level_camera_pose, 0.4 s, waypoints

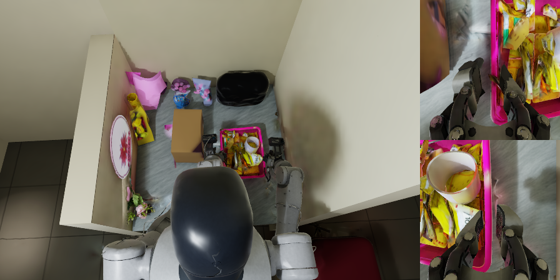R 271 1268 444, -21 72 66, 97 24 4, 18. L 23 1255 450, 16 79 59, 98 -22 3, 22. Camera 1384, -2 92 38, 100 2 0
R568817361479572566597524504018 L506814362516579559598478503022

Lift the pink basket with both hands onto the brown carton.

R566823368479572566597525505023 L507822368515579559597478505021
